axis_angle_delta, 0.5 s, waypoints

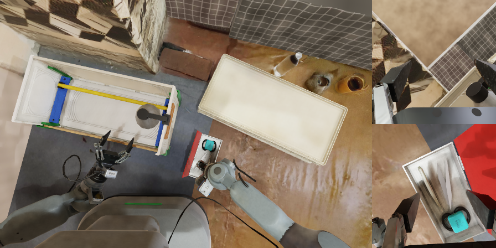R 172 -271 110, -4 13 -99, 64 77 7, 67. L 327 37 415, 79 -55 27, -26 -70 -67, 89. Camera 303 -199 1137, 9 2 -100, 0 -100 -2

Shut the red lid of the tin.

right position: 3.2 2.2 4.8; rotation: 0.31 0.14 -0.94 32.6; gripper: 6.8
left position: 0.0 0.0 0.0; rotation: -0.61 0.50 -0.61 0.1; gripper: 8.8
